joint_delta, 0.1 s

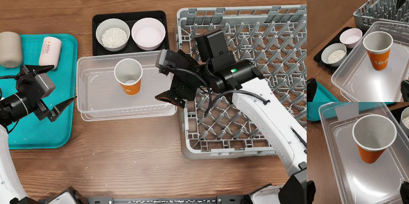R joints 25 92 75 -40 -35 -39, 330 -1 204, 18 70 -69, 96 -27 -3, 92. L joints 34 76 60 -53 65 83, 309 266 249, 64 -66 -39, -77 -59 -26, 92. Camera 33 34 904, 32 0 -95, -1 -100 0

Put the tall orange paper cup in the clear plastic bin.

done
